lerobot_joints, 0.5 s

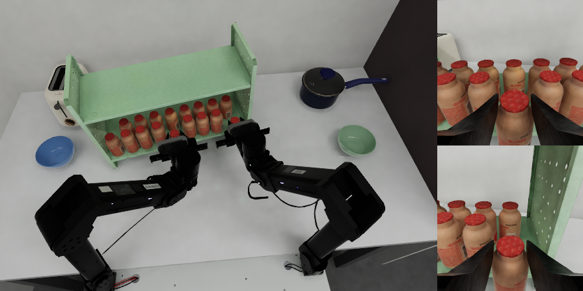R joints 31 88 40 41 20 1, 419 -120 149, 97 19 -17, 20 -98 1, 37. L joints -51 99 49 36 -62 -11, 380 75 158, 97 19 -14, 19 -98 -2, 35. Camera -118 -33 843, 54 -3 -84, -9 -100 -2
{"right_j1.pos": 31.0, "right_j2.pos": 88.3, "right_j3.pos": 39.9, "right_j4.pos": 41.0, "right_j5.pos": 20.1, "right_j6.pos": 0.7, "right_grip.pos": 42, "left_j1.pos": -50.9, "left_j2.pos": 99.5, "left_j3.pos": 49.5, "left_j4.pos": 36.5, "left_j5.pos": -61.7, "left_j6.pos": -11.1, "left_grip.pos": 40}

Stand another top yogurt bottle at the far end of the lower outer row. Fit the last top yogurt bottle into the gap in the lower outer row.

{"right_j1.pos": 31.0, "right_j2.pos": 87.7, "right_j3.pos": 39.9, "right_j4.pos": 42.3, "right_j5.pos": 20.0, "right_j6.pos": 1.0, "right_grip.pos": 27, "left_j1.pos": -50.8, "left_j2.pos": 99.5, "left_j3.pos": 49.5, "left_j4.pos": 37.4, "left_j5.pos": -61.8, "left_j6.pos": -10.9, "left_grip.pos": 26}
